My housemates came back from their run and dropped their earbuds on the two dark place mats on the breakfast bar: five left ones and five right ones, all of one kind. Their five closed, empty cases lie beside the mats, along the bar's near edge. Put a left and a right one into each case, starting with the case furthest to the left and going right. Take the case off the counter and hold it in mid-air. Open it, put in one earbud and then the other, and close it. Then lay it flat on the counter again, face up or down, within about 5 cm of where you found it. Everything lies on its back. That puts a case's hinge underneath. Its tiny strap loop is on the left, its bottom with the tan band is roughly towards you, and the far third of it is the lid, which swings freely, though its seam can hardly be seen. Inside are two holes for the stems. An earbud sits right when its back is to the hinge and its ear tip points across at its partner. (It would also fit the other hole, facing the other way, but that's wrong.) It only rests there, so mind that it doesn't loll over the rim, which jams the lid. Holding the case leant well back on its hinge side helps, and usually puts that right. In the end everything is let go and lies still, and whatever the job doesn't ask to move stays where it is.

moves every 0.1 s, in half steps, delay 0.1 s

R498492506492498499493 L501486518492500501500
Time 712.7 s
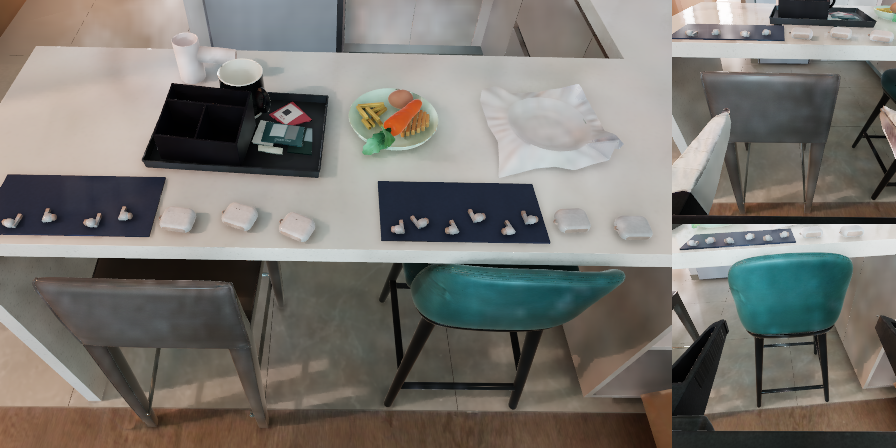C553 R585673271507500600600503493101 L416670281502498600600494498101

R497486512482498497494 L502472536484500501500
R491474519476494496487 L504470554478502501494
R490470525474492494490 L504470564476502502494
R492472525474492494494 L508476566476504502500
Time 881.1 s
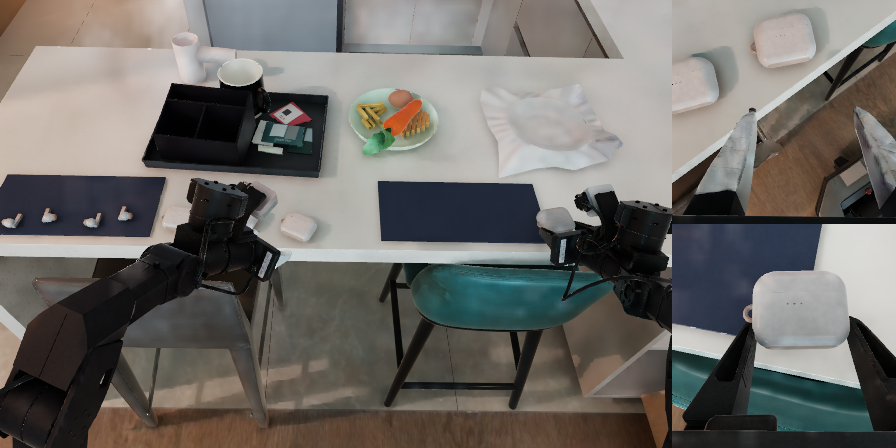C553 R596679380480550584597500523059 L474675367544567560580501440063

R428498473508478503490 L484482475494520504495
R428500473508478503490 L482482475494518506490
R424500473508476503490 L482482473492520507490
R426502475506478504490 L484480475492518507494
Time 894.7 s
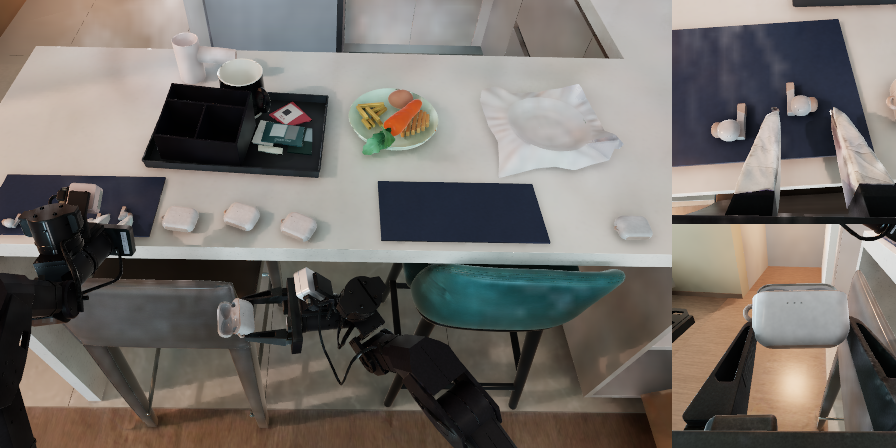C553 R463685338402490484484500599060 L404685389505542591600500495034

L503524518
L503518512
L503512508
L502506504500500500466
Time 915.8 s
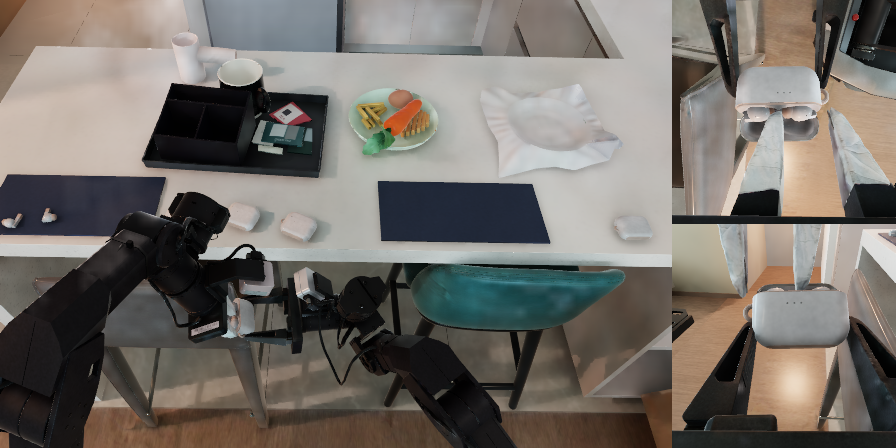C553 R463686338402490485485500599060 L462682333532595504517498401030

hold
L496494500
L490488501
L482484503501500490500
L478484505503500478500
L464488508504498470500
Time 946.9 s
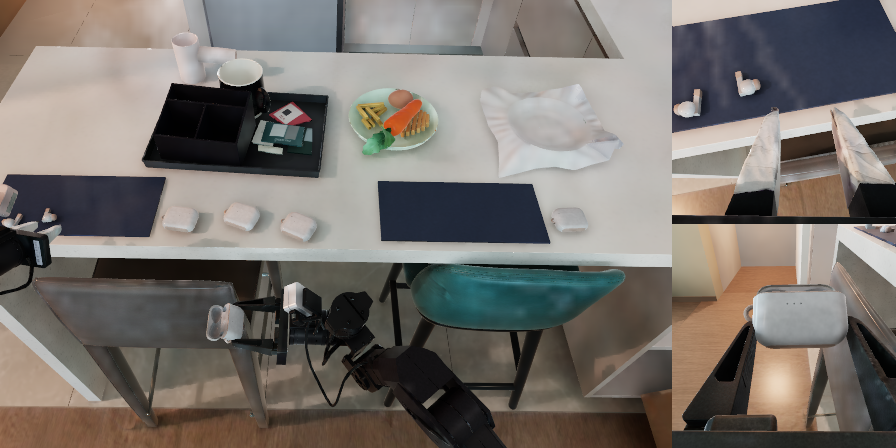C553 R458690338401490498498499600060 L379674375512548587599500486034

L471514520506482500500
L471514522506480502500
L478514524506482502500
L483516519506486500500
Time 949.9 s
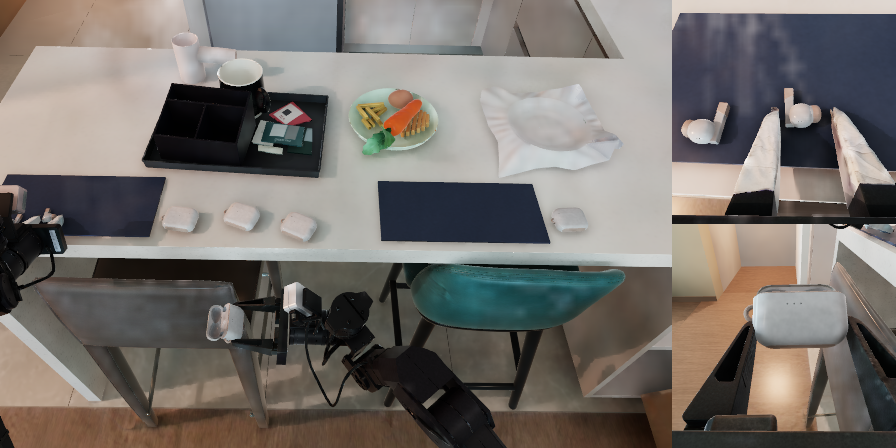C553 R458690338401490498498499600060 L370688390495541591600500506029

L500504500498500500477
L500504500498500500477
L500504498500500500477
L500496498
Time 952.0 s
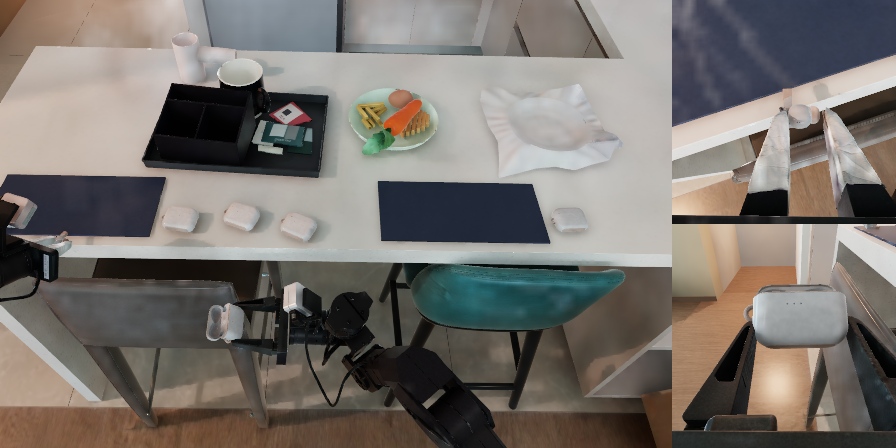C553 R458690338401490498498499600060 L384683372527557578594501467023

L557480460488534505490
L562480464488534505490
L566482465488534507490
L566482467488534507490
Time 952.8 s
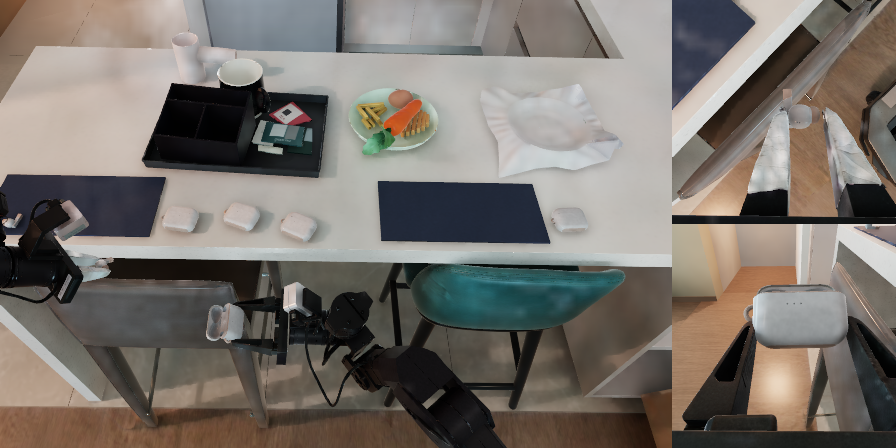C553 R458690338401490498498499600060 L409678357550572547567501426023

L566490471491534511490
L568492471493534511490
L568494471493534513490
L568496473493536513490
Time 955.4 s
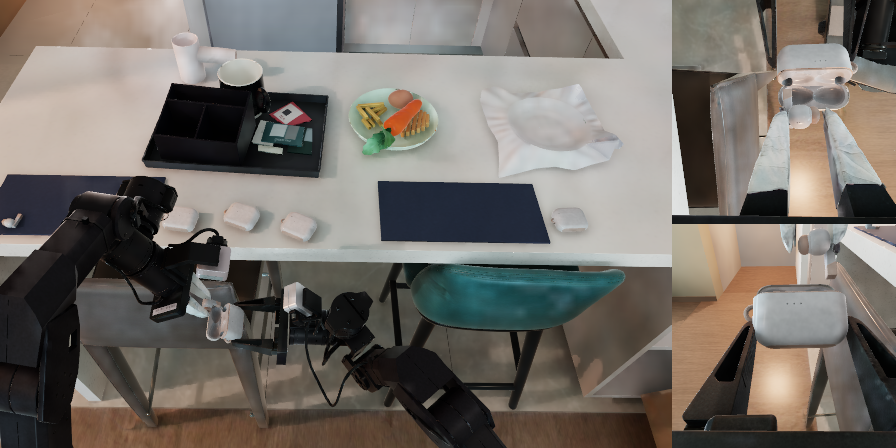C553 R458690338401490498498499600060 L451681341545589502503501400023

L510520497
L510516497
L508514503
L504516506
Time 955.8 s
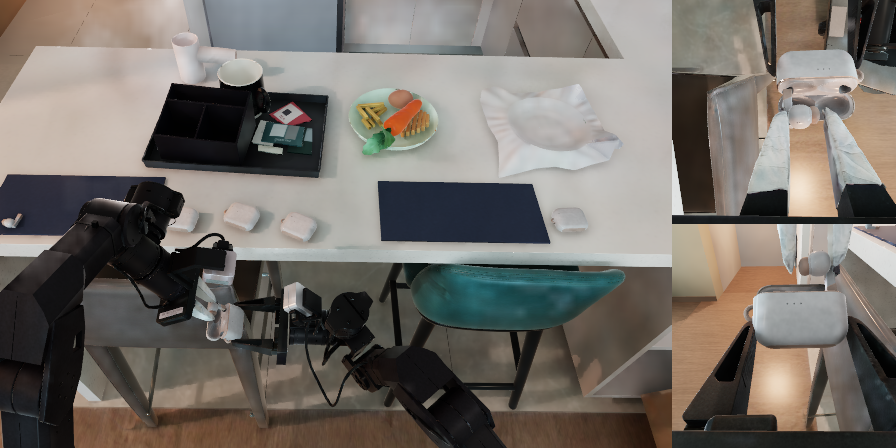C553 R458690338401490498498499600060 L453684341545589502502501400023

L506512504498502502490
L510512499498502506490
L514508499499500512490
L516502499499500516490
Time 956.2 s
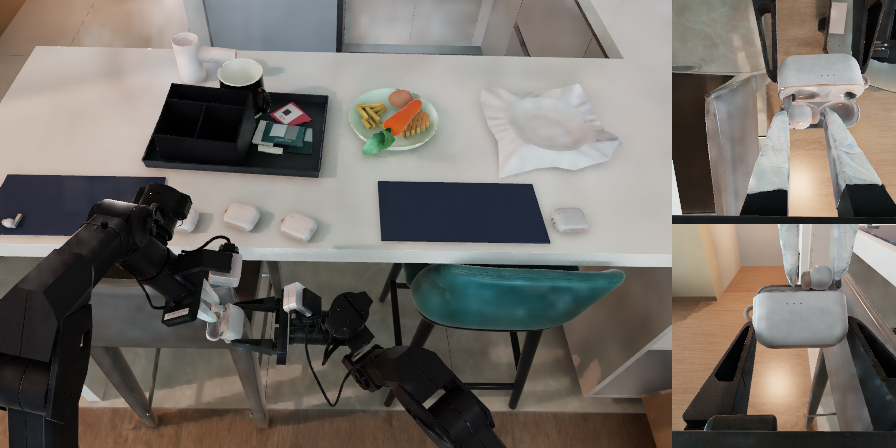C553 R458690338400490498498500600060 L454686341542591501502501400023

L516502497499502516490
L510502499501502508490
L504502500
hold
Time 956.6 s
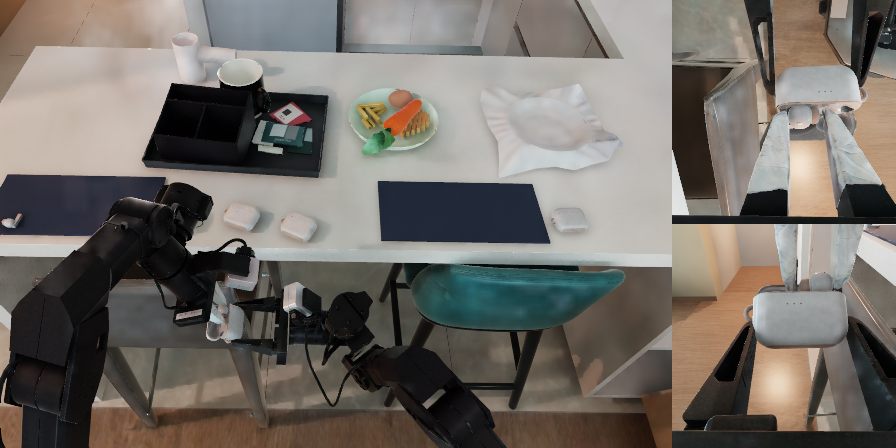C553 R458690338400490498498500600060 L456686341534594501501501400023

hold
L500500502500498500514
L500500502500498500507
hold
hold
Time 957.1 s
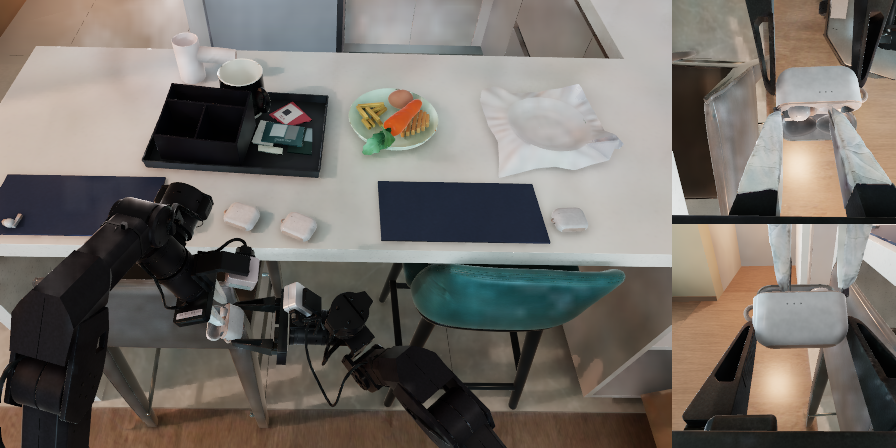C553 R458690338400490498498500600060 L456686341534594501502501400031

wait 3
L494494498
L490490499
L476482506500498498500
L463476515500496496500
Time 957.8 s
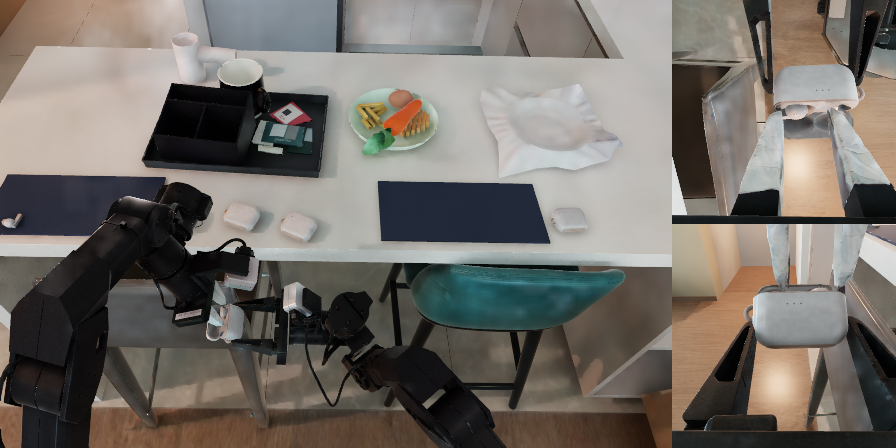C553 R458690338400490498498500600060 L455685340534594501502500400030

L445478522501484492500
L437482524501476488500
L431486523501472486500
L429486521503470486500
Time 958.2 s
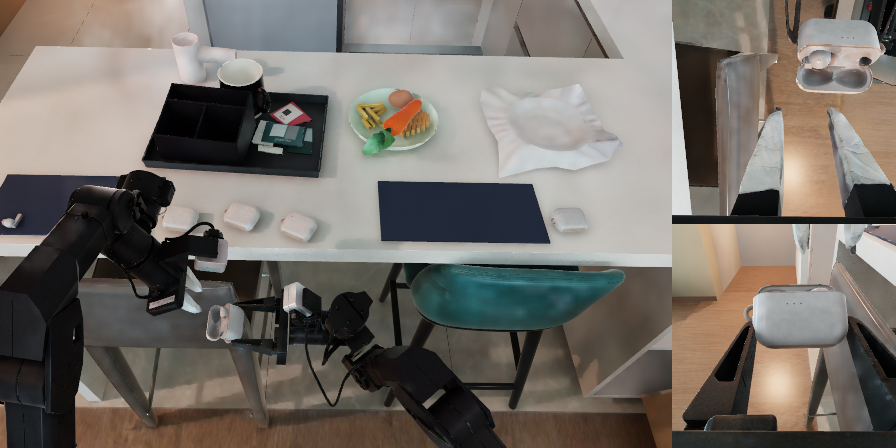C553 R458690338400490498498500600060 L444681345540591506515500401030

L429488519503472486500
L429490519503472486500
L429492519505472486500
L429494519505472486500
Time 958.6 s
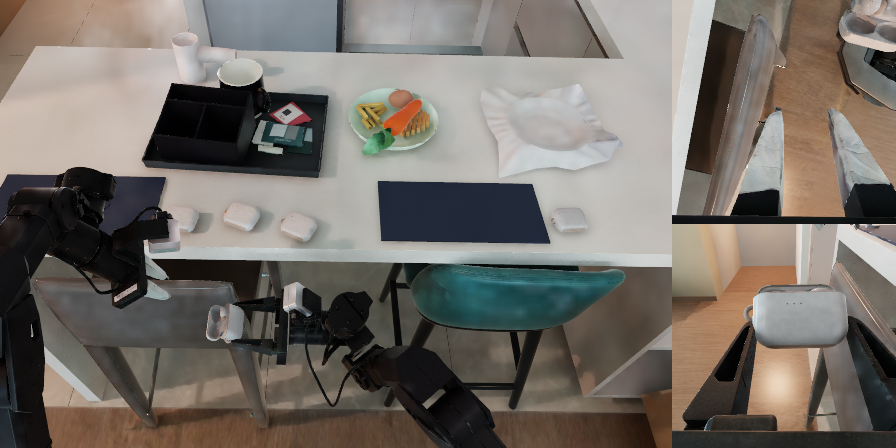C553 R458690338400490498498500600060 L430679350547587517534501406030

L429494517505472486500
L429496517507472487500
L429496517507472487505
L431494517507472487505
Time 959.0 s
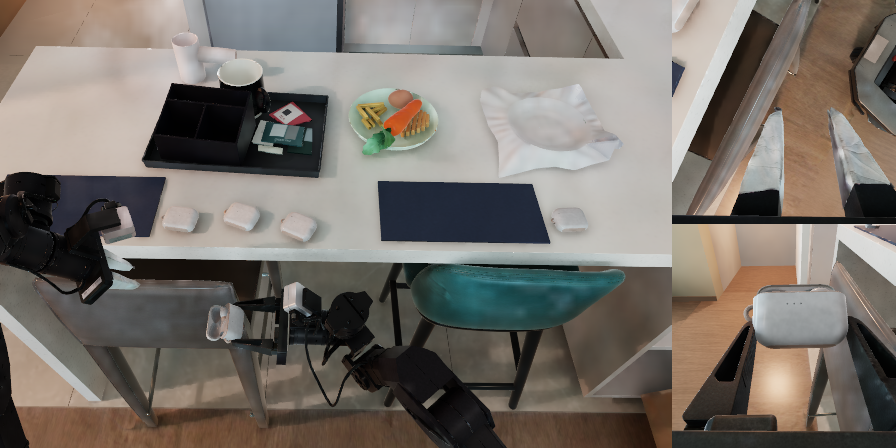C553 R458690338400490498498500600060 L418679353550582529549501413031

L429496519509472487500
L429498517509472487500
L429498517509472489500
L429498517509472489500
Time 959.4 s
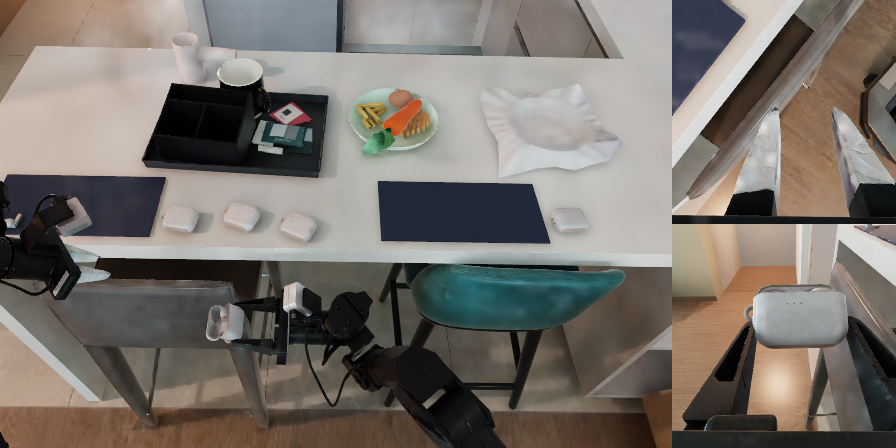C553 R458690338400490498498500600060 L405678357550575543565501424034

L431496517511474489500
L429498517511474491500
L429500519511472491500
L429500519511472491500
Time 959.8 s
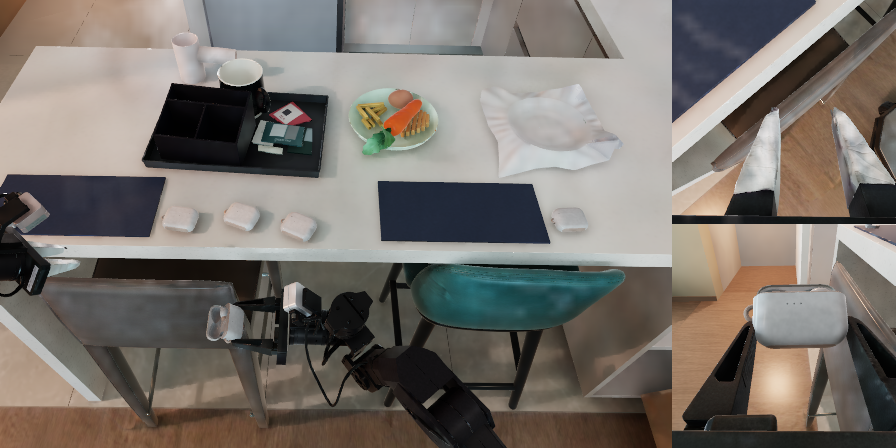C553 R458690338400490498498500600060 L390677362544567560580501440034

L431500517511474491500
L431502519511474491500
L431506521512474493500
L431508521512474493500
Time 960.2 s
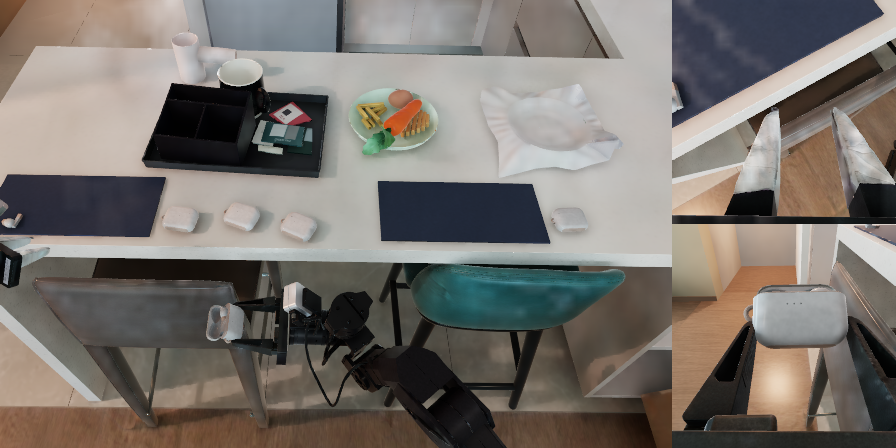C553 R458690338400490498498500600060 L378675366536559572589501454034

L431508521514474495500
L431506523514472495500
L434510525512472495500
L437512524512476497500
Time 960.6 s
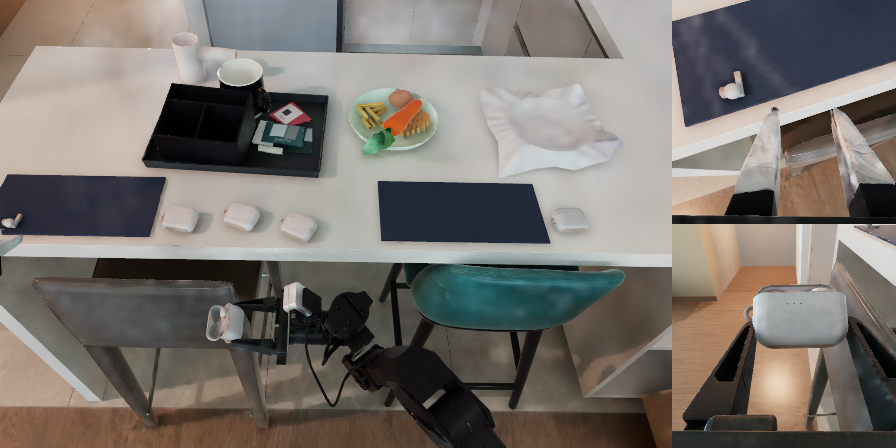C553 R458690338400490498498500600060 L364675371524550583596501472034

L459512515506484500500
L471516516504486500500
L476514524506486498500
L478516524508488499500
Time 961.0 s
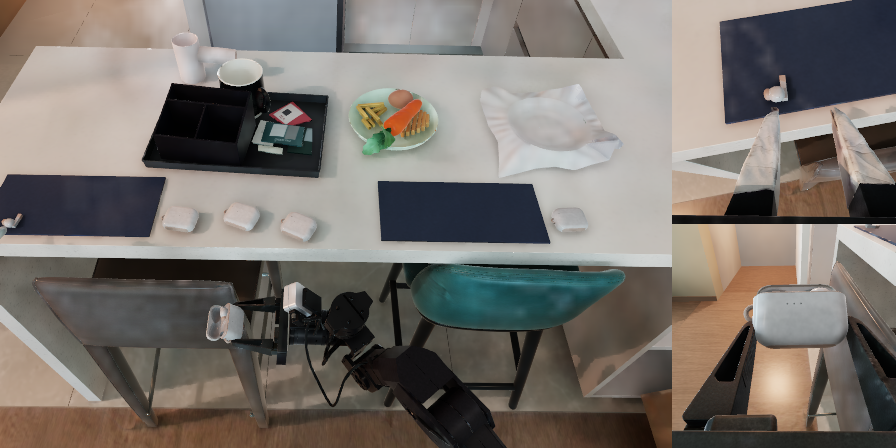C553 R458690338400490498498500600060 L356676375513544589599501485034

L481518519504490500500
L489514509502494498500
L499512508
L501512510
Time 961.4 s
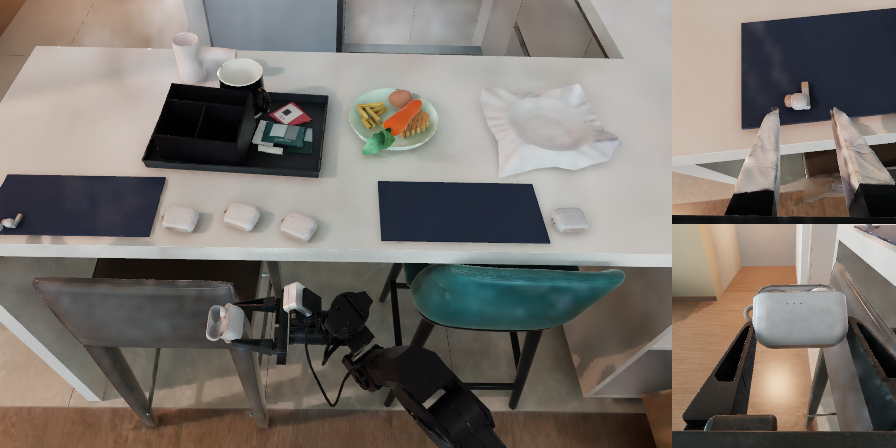C553 R458690338400490498498500600060 L352678378508541591600501491034

L503516512
L503518512
L503514514
L503510512
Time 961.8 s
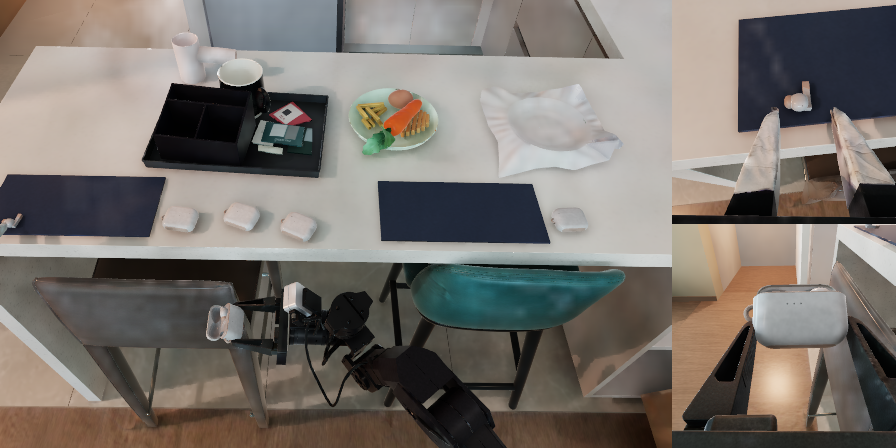C553 R458690338400490498498500600060 L353680380508541591600500491034

L503506508
L500502504
hold
hold
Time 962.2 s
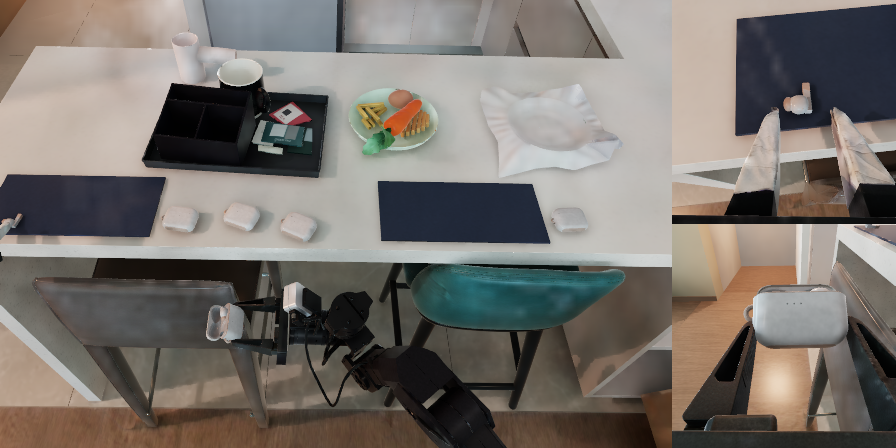C553 R458690338400490498498500600060 L353681381509541591600500491034

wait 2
L501516512498498500500
L501530522
L506538526
L504538524
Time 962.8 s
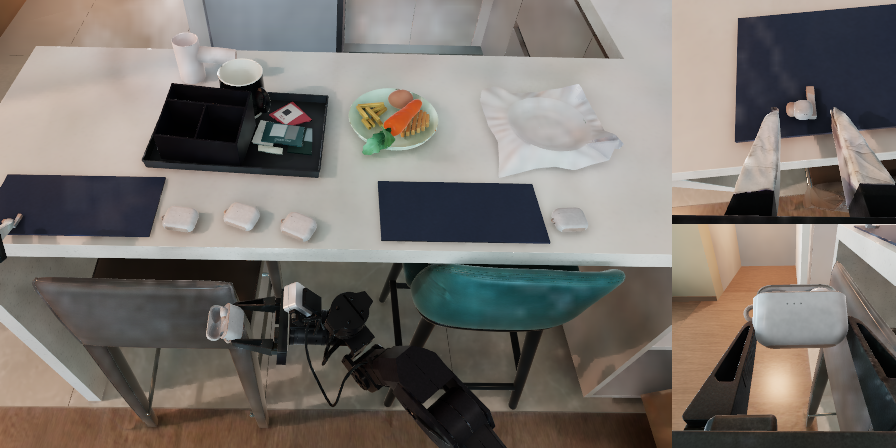C553 R458690338400490498498500600060 L353684384507542591600500492034

L501524516
L501512510
L500506506
L500504504502498502465
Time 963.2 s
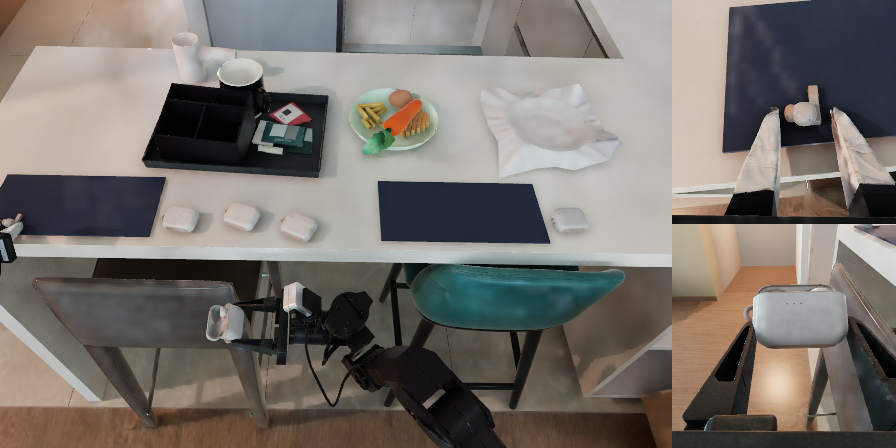C553 R458690338400490498498500600060 L353689387508542590600500492034

L500504502500498500465
L502504500500500500477
L502504498498500500477
L502504498498500500477
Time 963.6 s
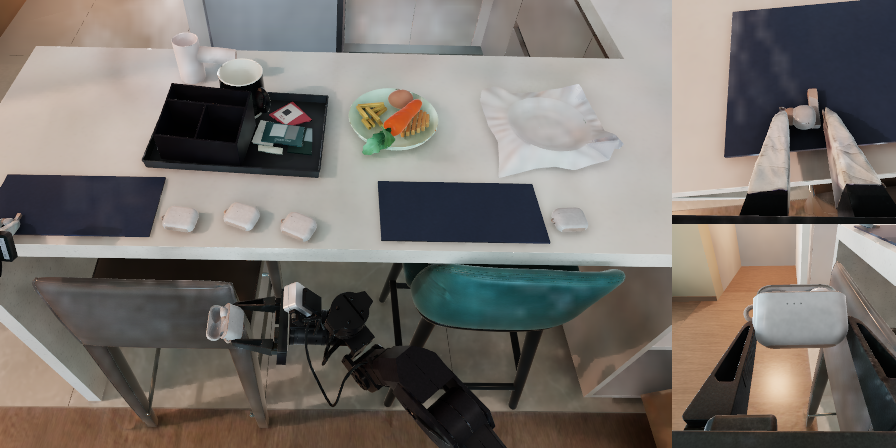C553 R458690338400490498498500600060 L353688387506541591600501493023

L502496498
L502488498
L502478500
L500468500
L500472502
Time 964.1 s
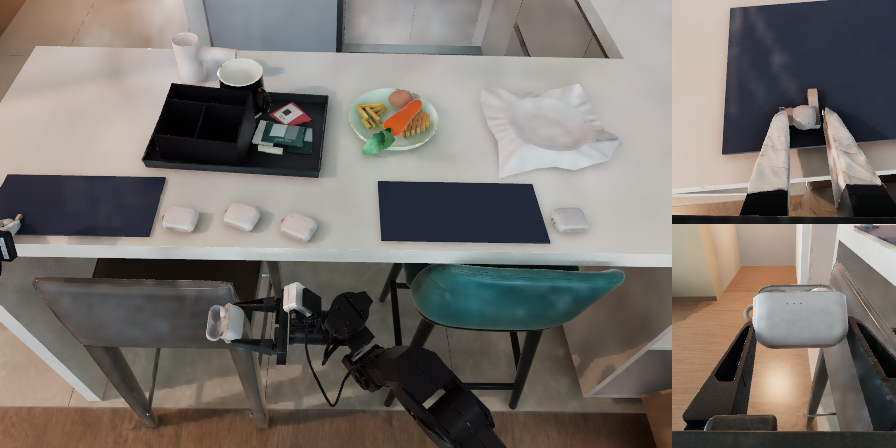C553 R458690338400490498498500600060 L353687387507543590600499493023

L498478502
L500492500
L498496500
hold
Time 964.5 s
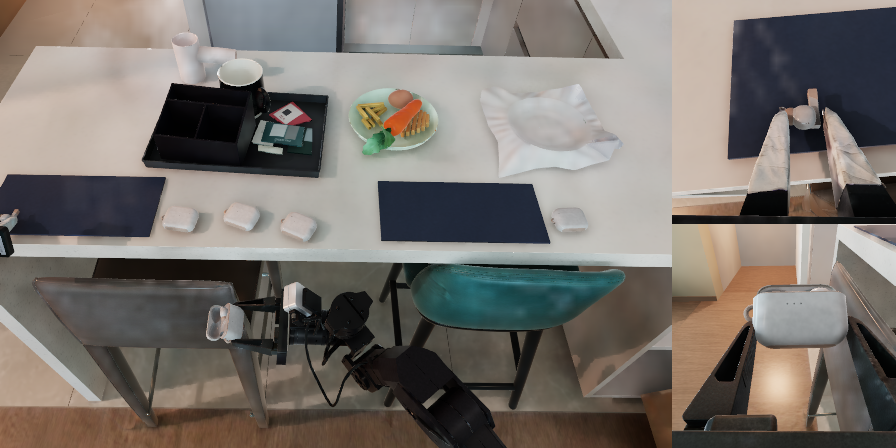C553 R458690338400490498498500600060 L353685387507542590600500493023

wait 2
L505496484498508500490
L512494465494514500490
L525490450492520501490
L530490440490522501490
L540490441488524499490
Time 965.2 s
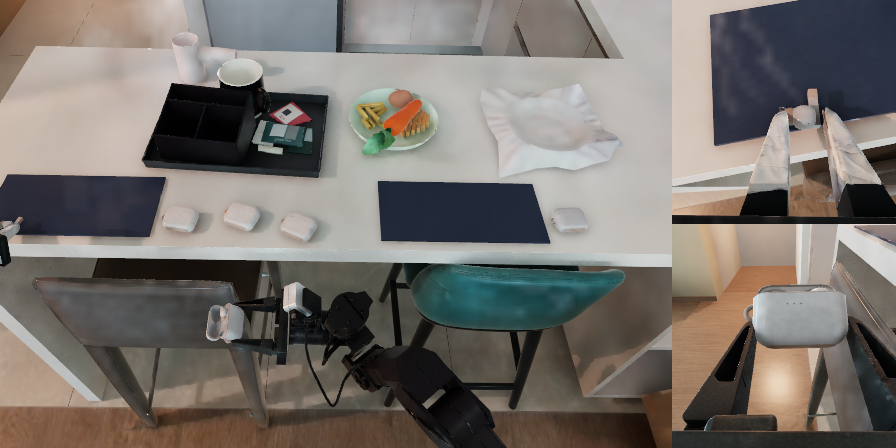C553 R458690338400490498498500600060 L358684379518548586598502479023

L546490445488526499490
L551488450488526501490
L551488454488524503490
L555486460490524503490
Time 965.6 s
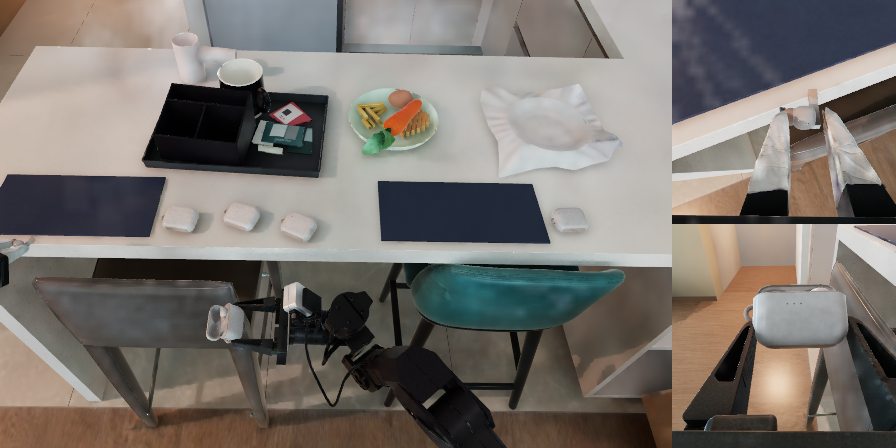C553 R458690338400490498498500600060 L367683370531555578593500463023

L558484462490524503490
L564484466490526505490
L564484468490528505490
L564484470490526505490
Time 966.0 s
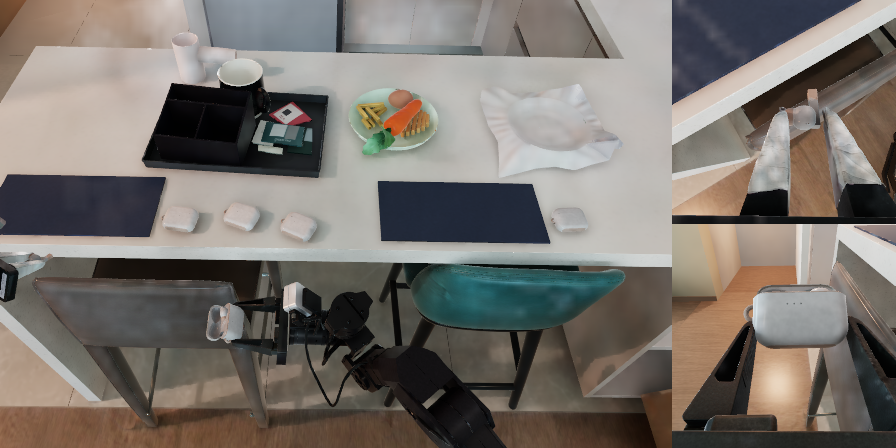C553 R458690338400490498498500600060 L378682362541562567585500448023

L564486472492526505490
L566486471492526507490
L566488471490526507490
L566488473493526509490
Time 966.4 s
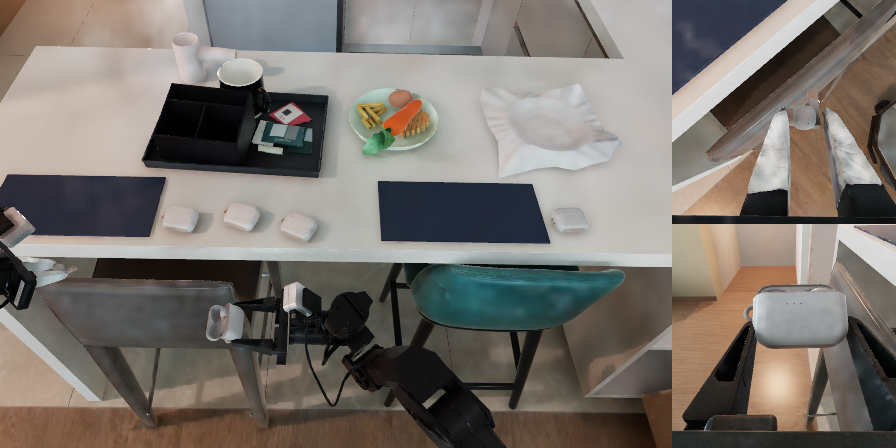C553 R458690338400490498498500600060 L392680355551568552572499431023

L564488476493526509490
L566488475493526509490
L566488475493526509490
L566488475495528510490
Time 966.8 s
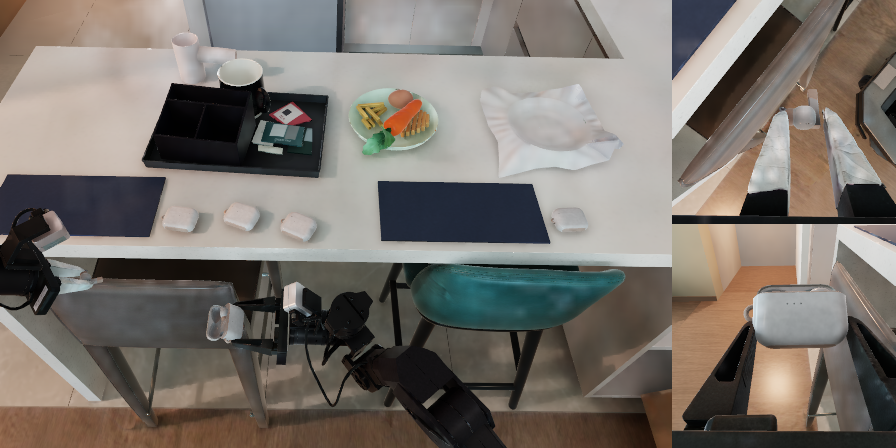C553 R458690338400490498498500600060 L404678351554574540561499421023

L566488475495528510490
L566490475495526510490
L566492475495526510490
L568492475497528510490
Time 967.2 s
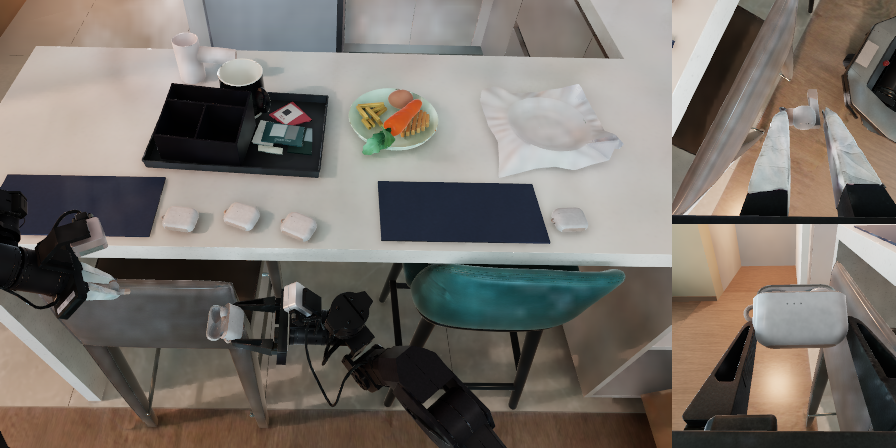C553 R458690338400490498498500600060 L416677346555579527545499411023

L569494477497528510490
L566496475497526510490
L567498477497526510490
L567500477497528512490
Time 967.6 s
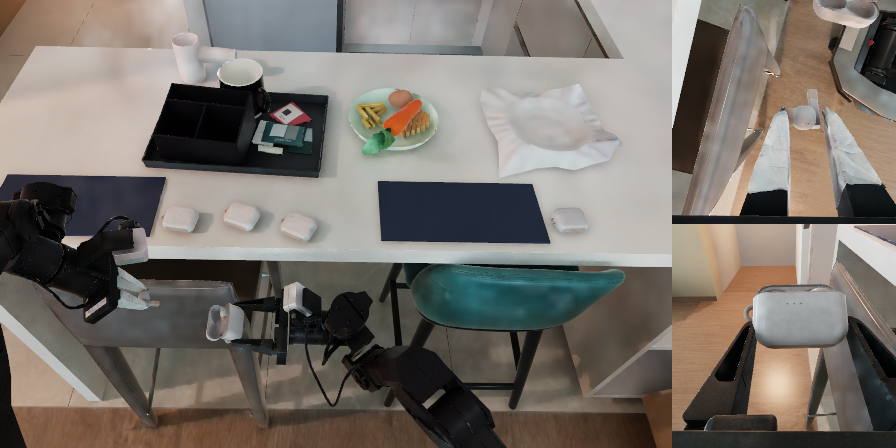C553 R458690338400490498498500600060 L429676341553584514528499404023

L569502477499528512490
L543502487498516506490
L537506487498514506490
L533510490500516506490
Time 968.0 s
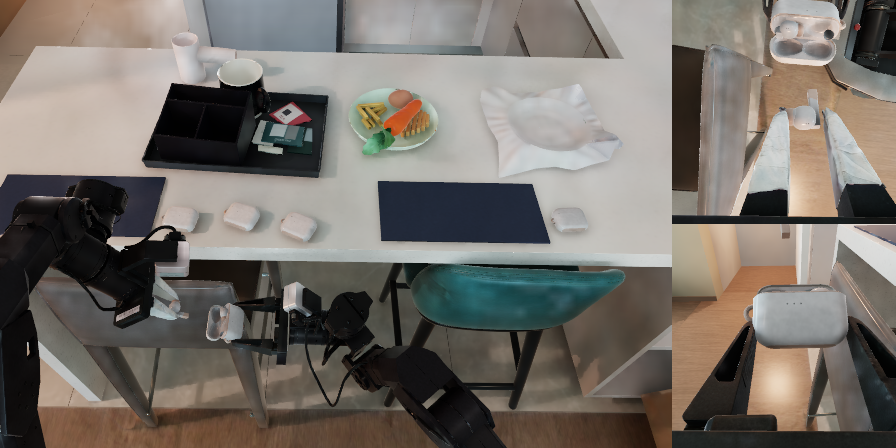C553 R458690338400490498498500600060 L440677337548588506513499401023

L541512487500518506490
L526510492498510504490
L518512497
L516514497
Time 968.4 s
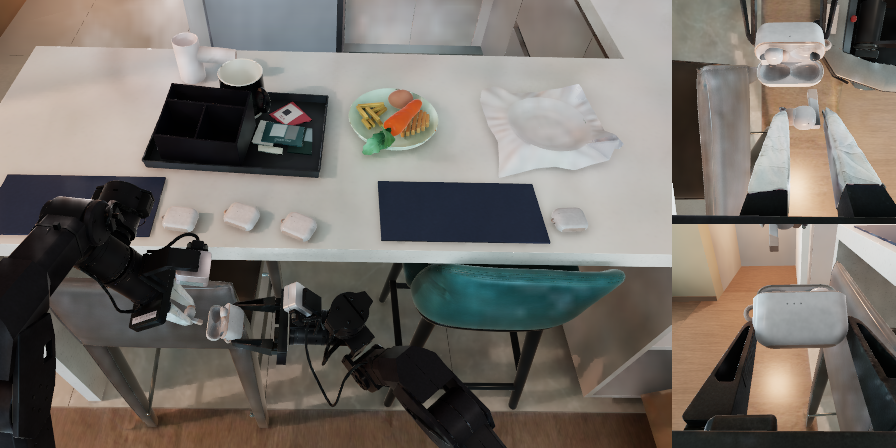C553 R458690338400490498498500600060 L446678336546589502505500400023

L516516495498502502490
L516514493
L514512497
L514512497
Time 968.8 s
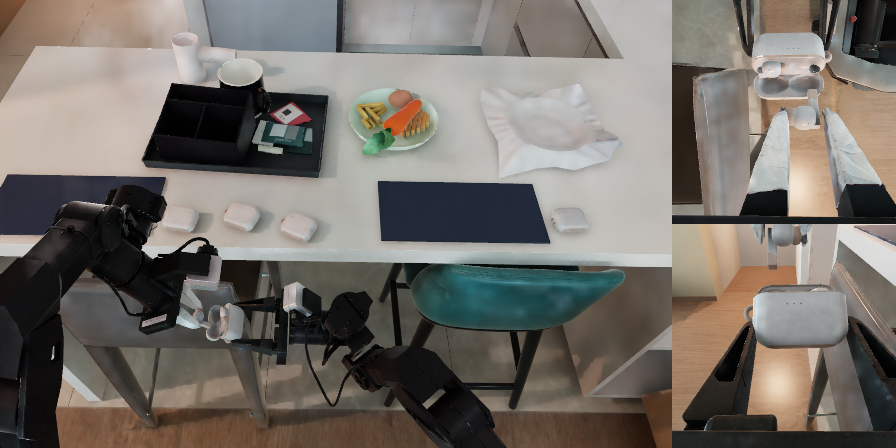C553 R458690338400490498498500600060 L449680335545589501504500400023

L514512495
L512510495
L506506496
hold
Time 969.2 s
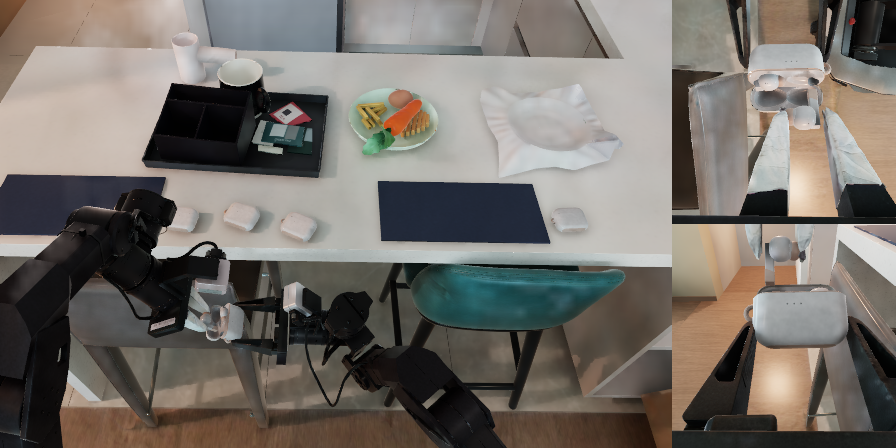C553 R458690338400490498498500600060 L451682335545589501504499400023

hold
hold
hold
L504506500500502500490
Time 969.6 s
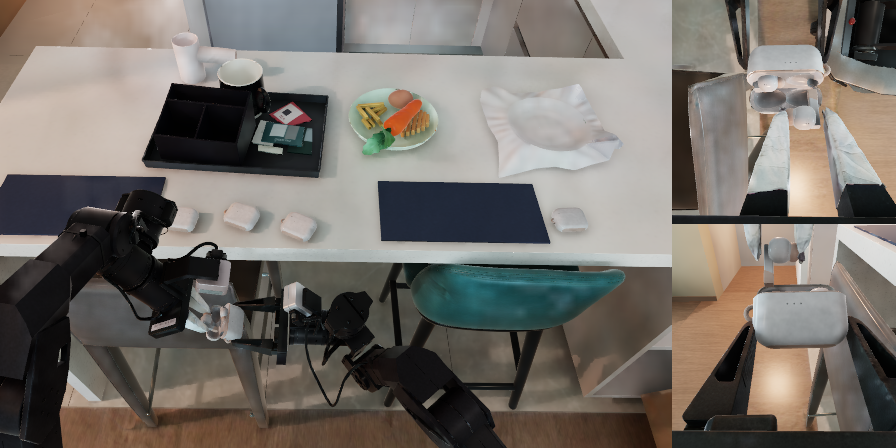C553 R458690338400490498498500600060 L451682335545589501504499400023

L506510500
L510514497
L512514497
L510514493
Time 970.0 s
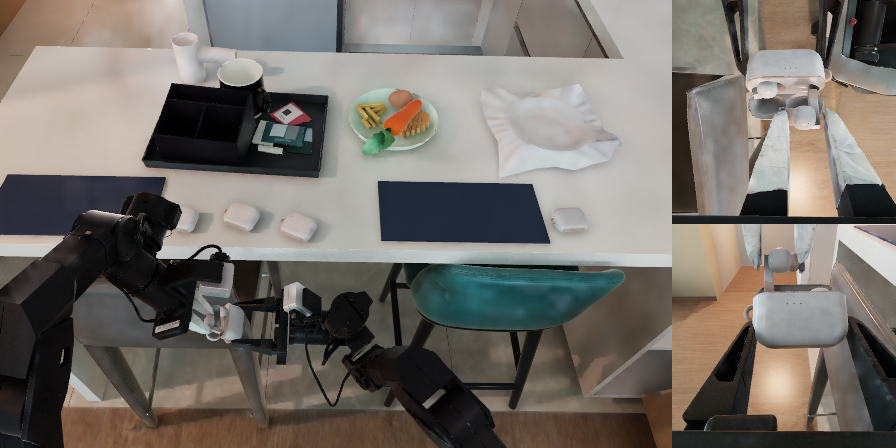C553 R458690338400490498498500600060 L453684335545589501503499400023

L505514492
L506512494500500504490
L510508497501500508490
L514504499499502512490
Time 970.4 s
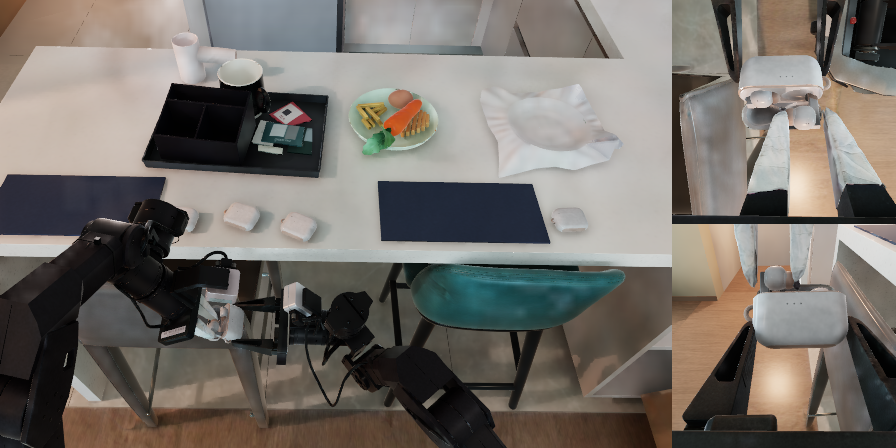C553 R458690338400490498498500600060 L454686334543590501504500400023

L516502501499502514490
L516500503499502514490
L510502501499502508490
L506502500
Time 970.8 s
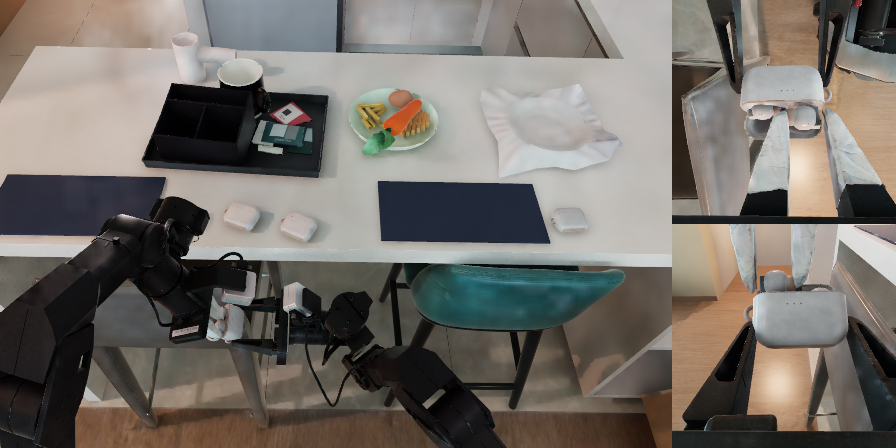C553 R458690338400490498498500600060 L456686334534594501503501400023

hold
hold
L502502500498500500514
L502502500498500500507
hold
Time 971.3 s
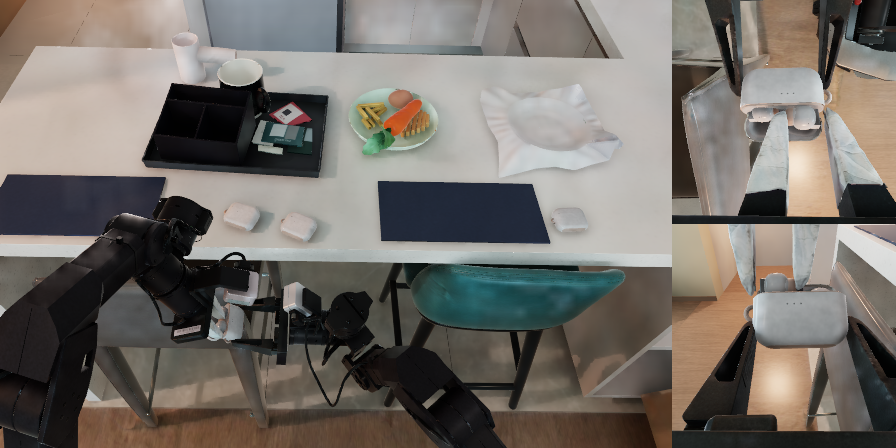C553 R458690338400490498498500600060 L457686334534594500503500400031

hold
hold
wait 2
L494494500
L488488501
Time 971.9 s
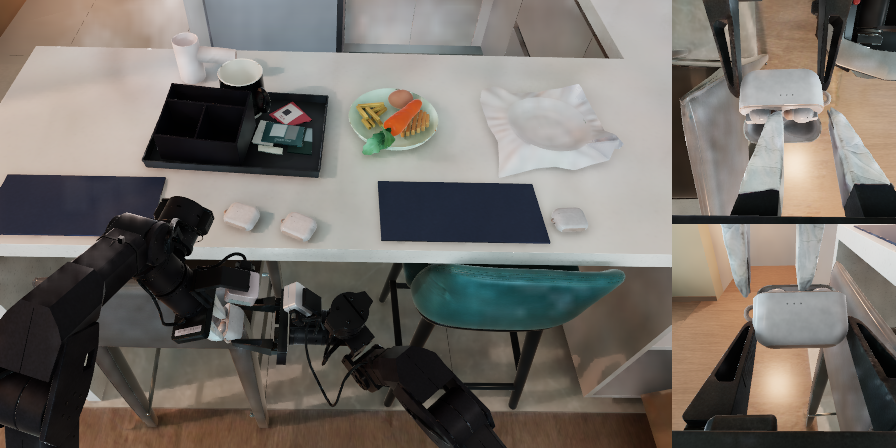C553 R458690338400490498498500600060 L457686334533594500503499400030

L482486505501500488500
L479486511501500478500
L467490514500498470500
L463494515500498466500
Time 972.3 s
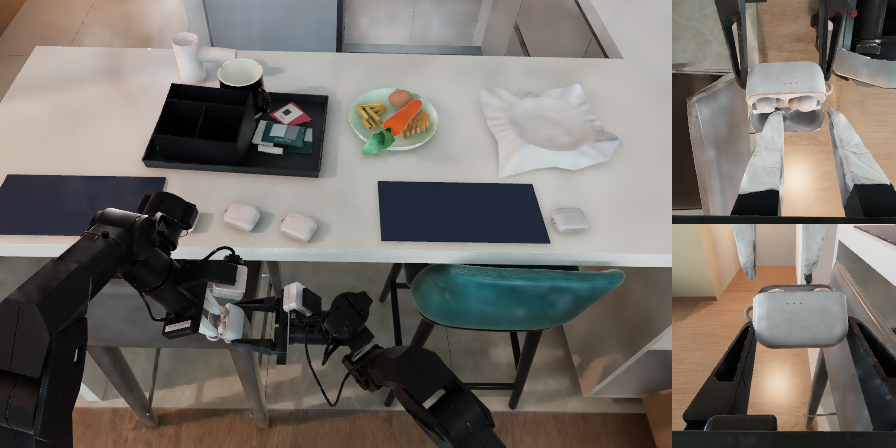C553 R458690338400490498498500600060 L455684335543590500501500400030

L461506511500496464491
L464518506500496464491
L470528500498498466488
L478528497498498472492
